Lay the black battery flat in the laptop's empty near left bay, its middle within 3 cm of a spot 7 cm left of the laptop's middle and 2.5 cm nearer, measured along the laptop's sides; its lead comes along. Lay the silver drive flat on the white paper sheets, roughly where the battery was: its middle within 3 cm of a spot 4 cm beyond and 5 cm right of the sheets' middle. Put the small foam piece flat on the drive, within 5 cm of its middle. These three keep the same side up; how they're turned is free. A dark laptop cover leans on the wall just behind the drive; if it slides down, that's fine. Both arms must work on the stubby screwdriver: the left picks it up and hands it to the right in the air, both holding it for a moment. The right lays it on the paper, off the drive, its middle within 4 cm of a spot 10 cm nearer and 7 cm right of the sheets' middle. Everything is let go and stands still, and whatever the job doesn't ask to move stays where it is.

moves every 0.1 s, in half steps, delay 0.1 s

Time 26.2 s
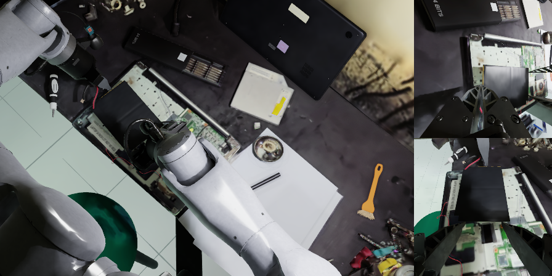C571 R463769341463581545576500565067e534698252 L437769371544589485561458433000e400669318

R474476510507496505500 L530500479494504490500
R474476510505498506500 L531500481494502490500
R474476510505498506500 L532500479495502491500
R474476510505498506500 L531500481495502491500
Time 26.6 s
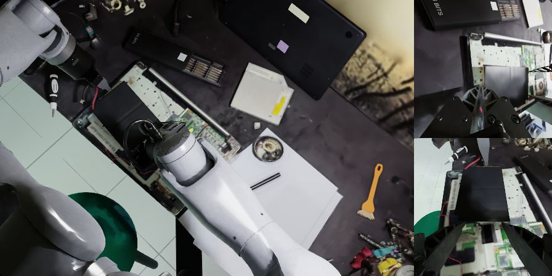C571 R463770341463581545576499565067e534698252 L437769371544589485561458433000e401669318

R474476510505498506500 L530498479492502491500
R474476510505498506500 L530496479492502491500
R474476510505498506500 L530498479495502491500
R474476510505498506500 L531500478495504491500
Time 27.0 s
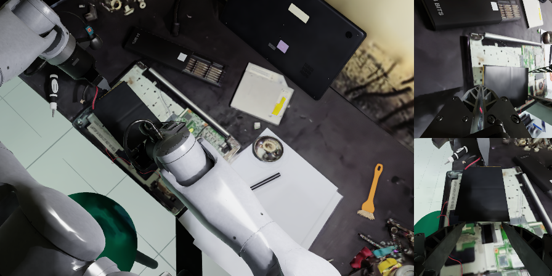C571 R463770341463581545576499565067e534698252 L437769371544589485561458433000e401669318

R474476510505498506500 L531498478493504493500
R474476510505498506500 L530498479492504491500
R474476510505498506500 L532498479494502490500
R474476510505498506500 L532500479494502490500
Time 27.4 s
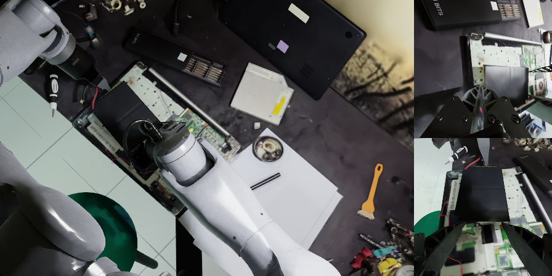C571 R463770341463581545576499565067e534698252 L437769371544589484561458433000e400669318

R474476510505498506500 L531500478495504491500
R474476510505498506500 L531498478495504491500
R474476510505498506500 L531498478493502493500
R474476510505498506500 L531498478492502491500
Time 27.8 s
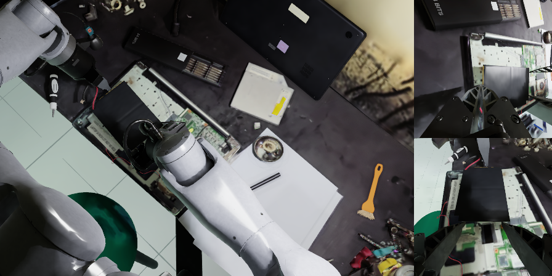C571 R463770341463581545576499565067e534698252 L437769371544589485561458433000e400669318

R474476510505498506500 L531498478494504490500
R474476510505498506500 L532498479494504490500
R474476510505498506500 L531498478492502491500
R474476510505498506500 L530500479492502491500
